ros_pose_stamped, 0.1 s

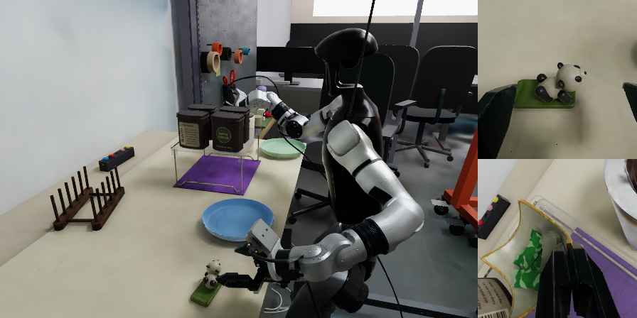R 451 -267 168, 78 -24 -57, -57 -64 -51, 2. L 184 367 60, 93 -9 -35, -9 -100 1, 85. Camera -10 859 506, 31 -87 -38, -94 -34 0
right_pose: {position: {x: 0.4506, y: -0.2666, z: 0.1677}, orientation: {x: -0.784, y: 0.415, z: -0.454, w: 0.088}}
right_gripper: {position: 0.0025}
left_pose: {position: {x: 0.1844, y: 0.3667, z: 0.0601}, orientation: {x: 0.820, y: -0.033, z: 0.571, w: 0.031}}
left_gripper: {position: 0.0847}

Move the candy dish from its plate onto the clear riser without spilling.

right_pose: {position: {x: 0.4543, y: -0.2600, z: 0.1744}, orientation: {x: -0.783, y: 0.406, z: -0.462, w: 0.093}}
right_gripper: {position: 0.0300}
left_pose: {position: {x: 0.1847, y: 0.3668, z: 0.0601}, orientation: {x: 0.820, y: -0.033, z: 0.571, w: 0.031}}
left_gripper: {position: 0.0854}
